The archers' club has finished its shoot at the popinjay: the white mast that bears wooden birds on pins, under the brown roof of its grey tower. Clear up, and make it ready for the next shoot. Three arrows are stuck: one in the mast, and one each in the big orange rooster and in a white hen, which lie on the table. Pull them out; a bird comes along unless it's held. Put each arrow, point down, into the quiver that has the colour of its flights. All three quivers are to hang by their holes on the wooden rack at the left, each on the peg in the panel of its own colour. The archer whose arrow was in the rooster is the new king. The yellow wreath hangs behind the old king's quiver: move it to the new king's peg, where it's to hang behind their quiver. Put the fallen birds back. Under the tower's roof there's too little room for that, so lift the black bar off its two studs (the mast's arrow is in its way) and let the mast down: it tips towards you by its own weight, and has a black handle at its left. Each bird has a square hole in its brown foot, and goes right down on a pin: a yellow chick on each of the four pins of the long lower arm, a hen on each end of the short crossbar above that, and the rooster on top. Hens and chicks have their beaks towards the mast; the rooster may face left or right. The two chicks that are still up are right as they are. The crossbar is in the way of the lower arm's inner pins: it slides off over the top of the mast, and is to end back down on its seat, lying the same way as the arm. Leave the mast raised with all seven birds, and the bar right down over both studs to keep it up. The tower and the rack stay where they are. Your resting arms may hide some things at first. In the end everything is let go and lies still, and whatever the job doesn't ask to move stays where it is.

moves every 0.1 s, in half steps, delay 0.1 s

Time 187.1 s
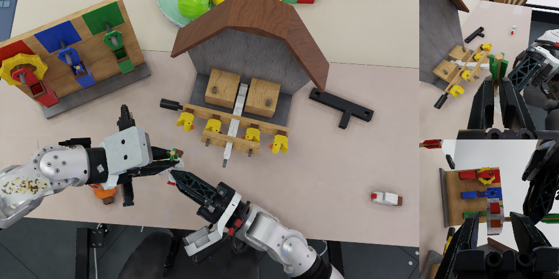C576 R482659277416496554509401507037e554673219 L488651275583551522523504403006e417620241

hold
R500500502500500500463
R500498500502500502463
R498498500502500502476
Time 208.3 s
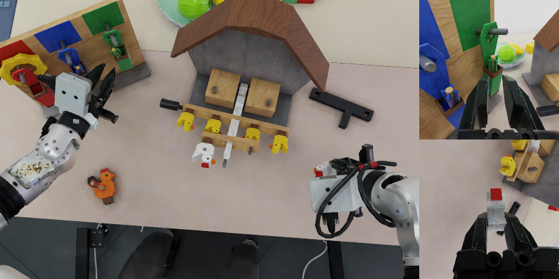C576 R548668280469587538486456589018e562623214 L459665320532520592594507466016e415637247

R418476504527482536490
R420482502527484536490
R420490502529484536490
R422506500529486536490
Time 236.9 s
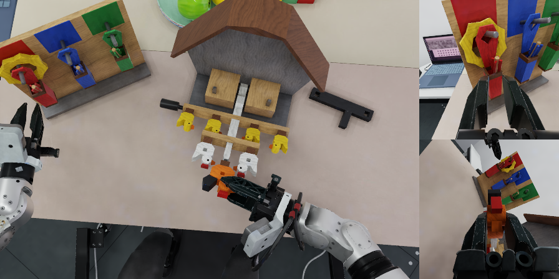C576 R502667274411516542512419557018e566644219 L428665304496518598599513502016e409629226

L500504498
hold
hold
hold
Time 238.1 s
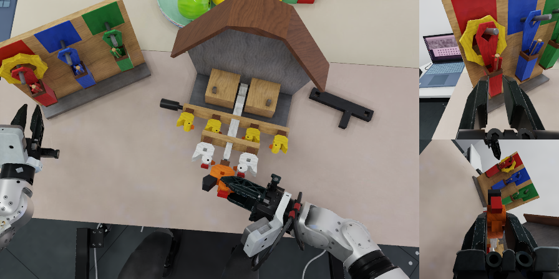C576 R502667274411516542512418557018e566644219 L427666303495518598599513502016e409630226

hold
hold
hold
hold
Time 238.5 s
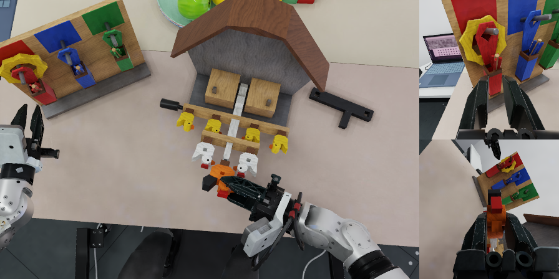C576 R502667274411516542512418557018e566644219 L427666303495518598599513502016e409630226

hold
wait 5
R502502504
R503506508
R503506508
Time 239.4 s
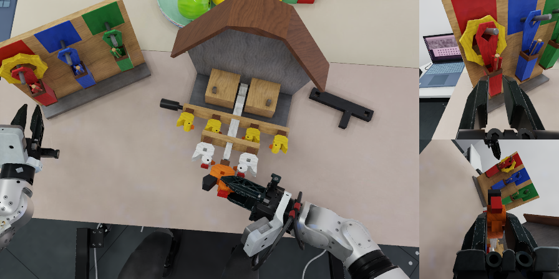C576 R502667274411516542512418556018e566644219 L427666303495518598599513502016e409630226

R503506508
R502504504500500500514
R500502502500500500512
R500502500500500500509
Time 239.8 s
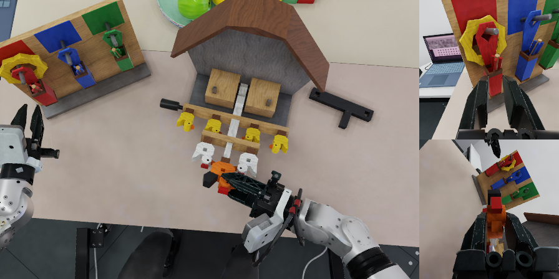C576 R503668275411516542512418556029e566646220 L427666303495518598599513502016e409630226

hold
hold
hold
R523498490
R547494478
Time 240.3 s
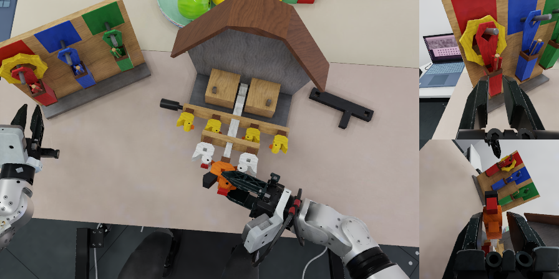C576 R503668275411516542512419557029e566645219 L427666303495518598599513502016e409630226

R558496478496508504504
R553498482495516512500
R548508492489528517500
R544512497487534519500
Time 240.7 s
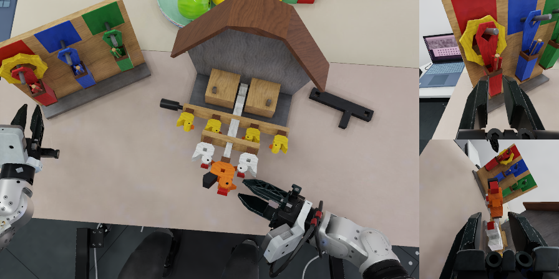C576 R513669271414515549521423560032e566640215 L427666303495518598599513502016e409630226

R542516505488536521500
R541518507486538521500
R545522513484540521500
R547524516482540521500
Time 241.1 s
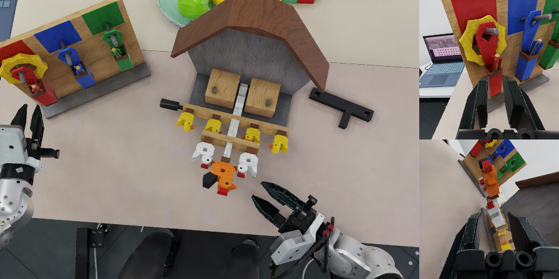C576 R521673272425510565542431559032e566639213 L427666303495518598599513502016e409630226

R546522521484540521500
R550524524482542521500
R550526526479542520500
R550526526480540522500
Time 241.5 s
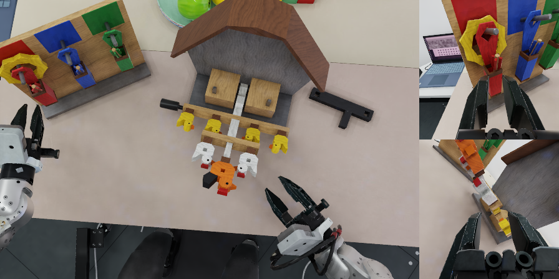C576 R529676277441509580563443553032e567641212 L427666303495518598599513502016e409630226

R550526526480540522500
R548528524480540522500
R550530526479540520500
R546530525480540522500
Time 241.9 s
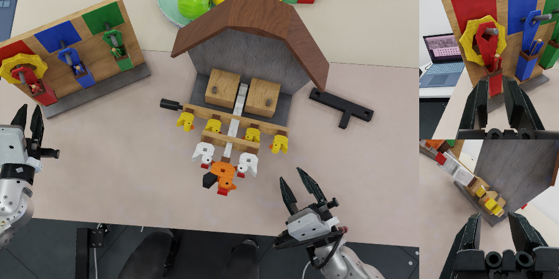C576 R538680282460511591581457541032e567643211 L427666303495518598599513502016e409630226

R548528524480540522500
R546528525480538522500
R546528525479538520500
R546528525480538522500
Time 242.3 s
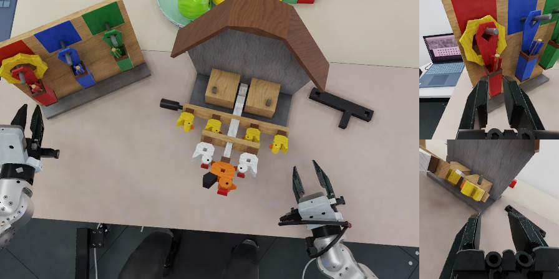C576 R547684287480517596593472525032e566645212 L427666303495518598599513502016e409630226

R546528523480538522500
R548528524480540522500
R548528528481540519500
R550528530481540519500e497528508
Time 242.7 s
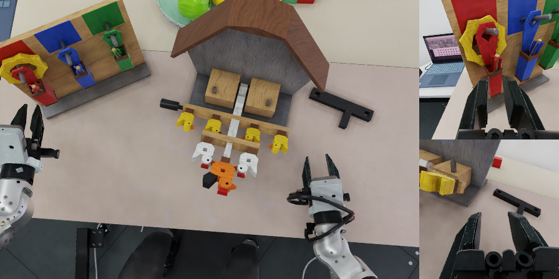C576 R555689291499527596599486505032e566648213 L427666303495518598599513502016e409630226

R553530534481540519500
R555528538481540519500
R553526540483538517500
R549528534483534515500
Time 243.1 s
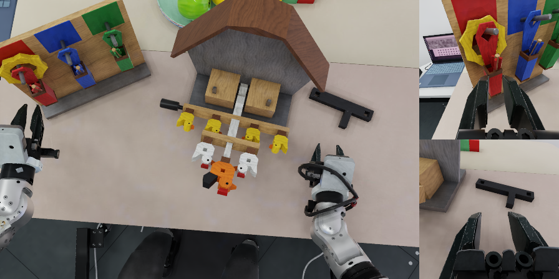C576 R563694298516538591599498484032e565653217 L427666303495518598599513502016e409630226

R542524527485528511500
R529514516490518505500
R525510512494514504500
R521506514496512504500
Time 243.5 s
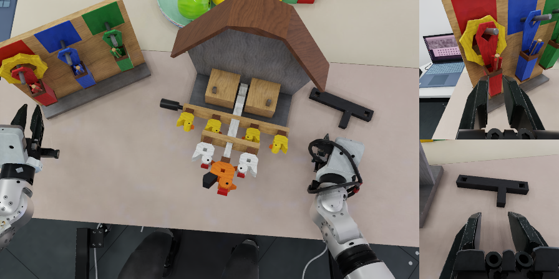C576 R568699301524545586596502472032e563657221 L427666303495518598599513502016e409630226

R521504518496512504500
R519502517496512504500
R517502513496510502500
R515502511496510502500
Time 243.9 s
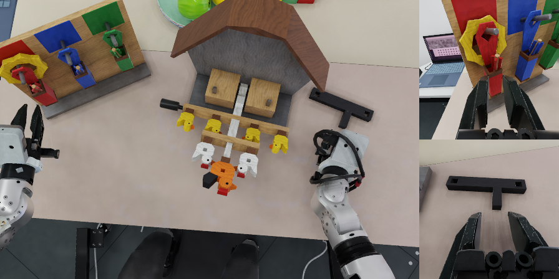C576 R570701304528549583594504466032e562658224 L427666303495518598599513502016e409630226

R517502513498510502500
R515502511498508502500
R513498507500506502500
R506494506
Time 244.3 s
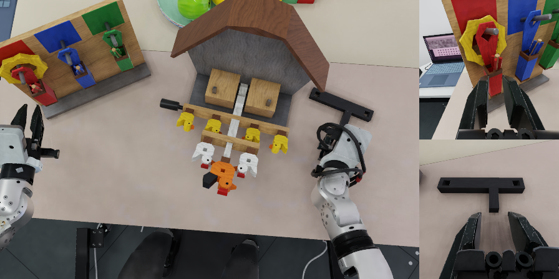C576 R572702305531551580592505461032e561659226 L427666303495518598599513502016e409630226

R502492504
R502490506
R502490506
R502490506
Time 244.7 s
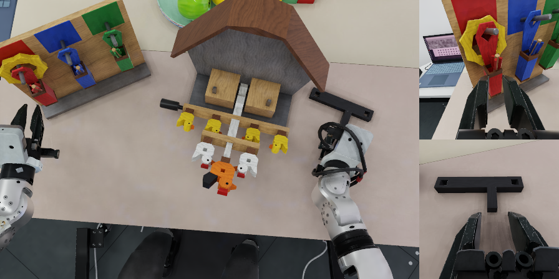C576 R572702305531551580592506461032e561659226 L427666303495518598599513502016e409630226

R502492504
R500496502
hold
hold
